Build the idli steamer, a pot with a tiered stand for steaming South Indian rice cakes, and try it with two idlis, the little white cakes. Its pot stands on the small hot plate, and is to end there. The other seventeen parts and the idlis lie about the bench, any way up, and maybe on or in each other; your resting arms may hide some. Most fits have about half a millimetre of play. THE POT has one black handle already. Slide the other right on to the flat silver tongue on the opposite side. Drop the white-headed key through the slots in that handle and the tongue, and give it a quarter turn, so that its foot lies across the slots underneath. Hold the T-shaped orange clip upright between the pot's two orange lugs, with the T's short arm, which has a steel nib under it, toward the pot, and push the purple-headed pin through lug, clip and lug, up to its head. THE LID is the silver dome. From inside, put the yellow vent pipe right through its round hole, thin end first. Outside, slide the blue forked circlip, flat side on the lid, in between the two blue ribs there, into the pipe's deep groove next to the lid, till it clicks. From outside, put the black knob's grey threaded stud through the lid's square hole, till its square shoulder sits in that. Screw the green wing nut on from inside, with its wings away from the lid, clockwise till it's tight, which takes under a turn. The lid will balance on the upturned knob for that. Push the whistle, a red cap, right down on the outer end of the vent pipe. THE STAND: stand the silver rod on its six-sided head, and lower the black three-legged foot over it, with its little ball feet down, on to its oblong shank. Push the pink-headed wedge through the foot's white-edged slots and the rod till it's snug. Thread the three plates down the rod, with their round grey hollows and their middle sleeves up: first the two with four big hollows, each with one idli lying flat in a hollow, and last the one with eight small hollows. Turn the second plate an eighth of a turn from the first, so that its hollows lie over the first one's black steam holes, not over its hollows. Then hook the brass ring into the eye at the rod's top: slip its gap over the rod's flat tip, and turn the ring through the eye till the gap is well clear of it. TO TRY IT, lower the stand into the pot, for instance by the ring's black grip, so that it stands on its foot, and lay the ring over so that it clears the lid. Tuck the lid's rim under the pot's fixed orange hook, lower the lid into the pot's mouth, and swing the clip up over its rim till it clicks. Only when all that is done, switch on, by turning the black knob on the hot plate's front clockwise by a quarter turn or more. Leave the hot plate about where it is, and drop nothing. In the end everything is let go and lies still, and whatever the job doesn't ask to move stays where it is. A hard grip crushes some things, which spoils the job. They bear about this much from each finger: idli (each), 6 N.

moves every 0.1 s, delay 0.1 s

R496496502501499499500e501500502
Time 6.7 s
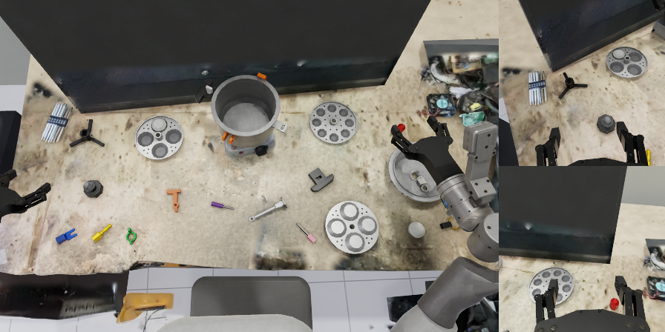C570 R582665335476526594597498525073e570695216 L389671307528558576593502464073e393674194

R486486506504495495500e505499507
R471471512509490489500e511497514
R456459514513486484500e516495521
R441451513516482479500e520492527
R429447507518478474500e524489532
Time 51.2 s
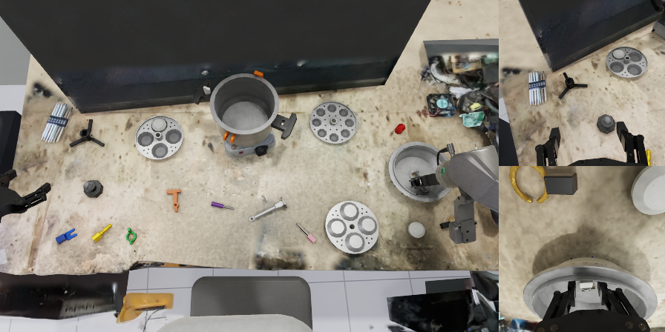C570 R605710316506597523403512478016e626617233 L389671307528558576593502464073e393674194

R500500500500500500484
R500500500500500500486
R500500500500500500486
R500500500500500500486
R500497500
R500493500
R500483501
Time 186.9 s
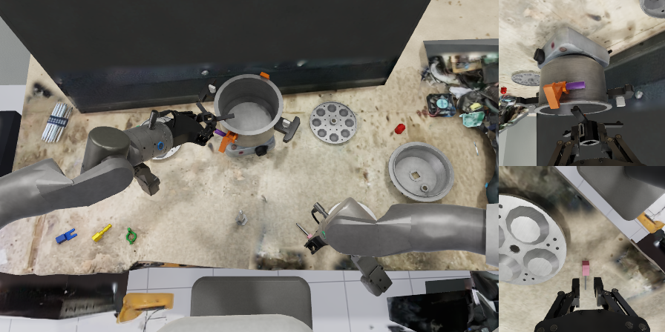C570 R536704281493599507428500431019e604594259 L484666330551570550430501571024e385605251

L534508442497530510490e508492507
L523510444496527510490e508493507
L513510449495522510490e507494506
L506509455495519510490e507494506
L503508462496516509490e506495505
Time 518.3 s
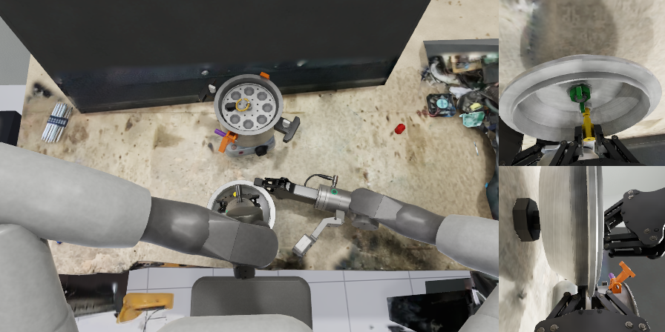C570 R500696313403500526500400501005e610640260 L492696304491589545401496488015e436587275

L499504500
L500502500
L500503500
L500504500
L500505500
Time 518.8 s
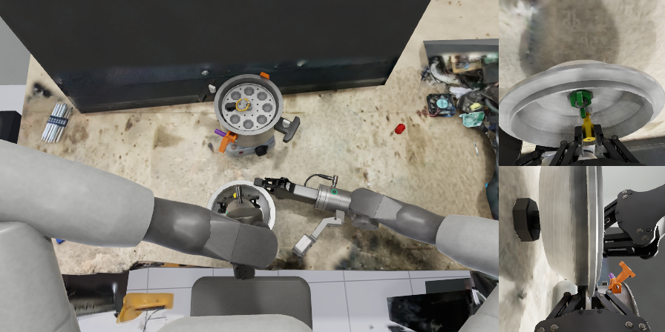C570 R500696313403500526500400501005e610640260 L492698303491589545401496488015e436588276

L500504500
L499504500
L500504500
L500504500
L500504500
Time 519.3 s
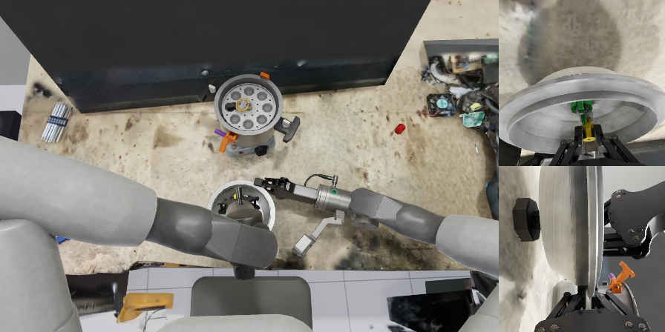C570 R500696313403500526500400501005e610640260 L492700303491589545401496488015e437589276

L500503500
L500503500
hold
hold
hold
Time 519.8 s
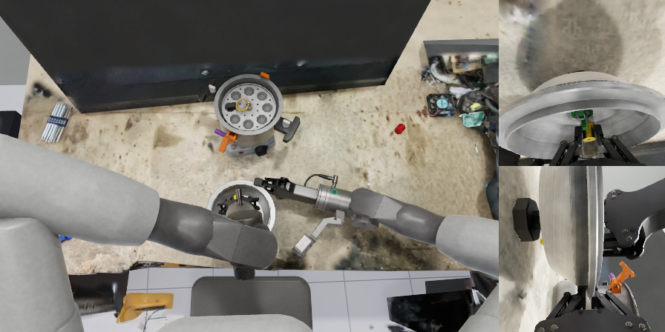C570 R500696313403500526500400501005e610640260 L492701303491589545401496488015e438590277

hold
R500500500500500500514 L500500500499500500514
R500500500500500500512 L500500500499500500509
R500499500500499500508 L500500500500500500506
hold
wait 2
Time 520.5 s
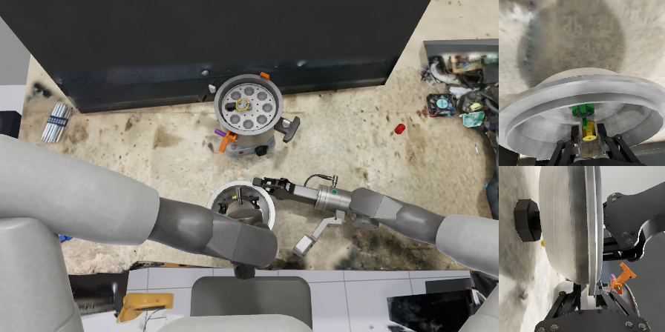C570 R500696312403500525500400501016e610639260 L492701304491589545401496488024e437589277

R504499500 L500497497
R508499499 L500494496
R508500499 L500494498
R508500499 L500494498
R508500498 L500494497
R508500498 L501493498
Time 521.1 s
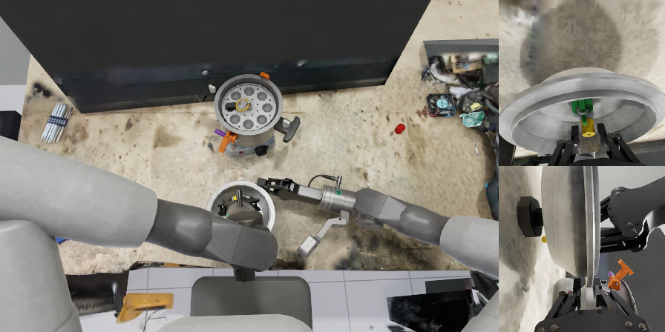C570 R504696312403500525500400501016e611639259 L493699302491589545401496489024e437588276

R507500498 L500494498
R506499498 L500495498
R505499498 L500495498
R505499498 L500495499
R504499498 L500495499
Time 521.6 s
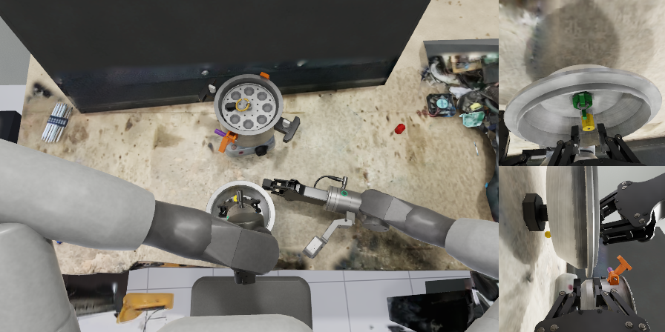C570 R506696311403500525500400501016e612638257 L493697301491589545401496489024e437587275

R504499498 L500496498
R505499498 L500496498
R504499498 L499496499
R504499498 L499496499
R504499498 L500496499
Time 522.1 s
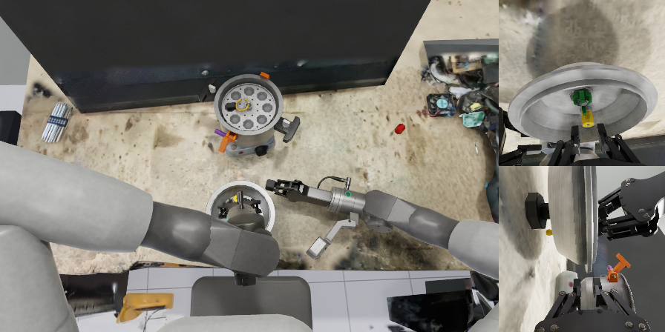C570 R508696311403500525500400501016e613638256 L493695300491589545401496489024e436586274

R504499497 L500496499
R504499497 L500495499e503493496
R504499497 L500495498e503493495
R503499498 L500496500
R501498498
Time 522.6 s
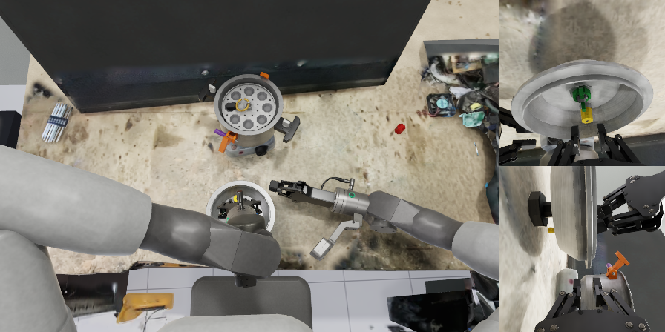C570 R510696310403500525500400501016e614637256 L493693300491589545401496488024e436584273

R500499499
hold
R500499498
R500499498
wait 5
L500499499499499500500e498501500
L501496499497497497500e490502500
L503491499495495493500e478504499
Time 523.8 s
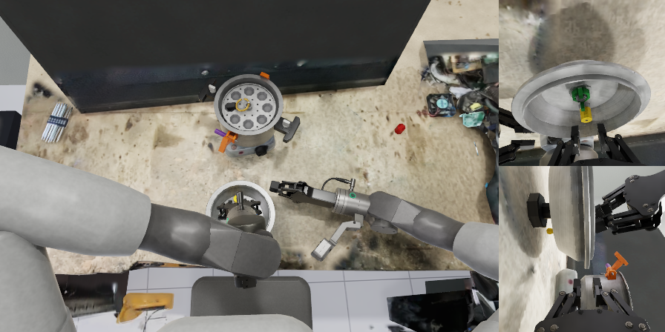C570 R510696310403500525500400501016e614637255 L493693299491590543401497487024e433585273

L504485500492493490500e467507498
L503479500490492487500e458511496
L502473502489491484500e450514492
L500467504489490481500e446518487
L497461506489490479500e443522481
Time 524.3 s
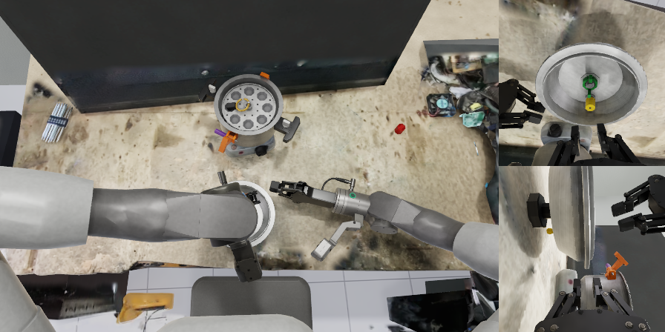C570 R510696310403500525500400501016e614637255 L494681298510596526405517473024e413591268

L492456508490490478500e444525475
L487452511492490477500e446528470
L481449512494491477500e450530465
L474449512496491477500e454531460
L469450512498491478500e461531457
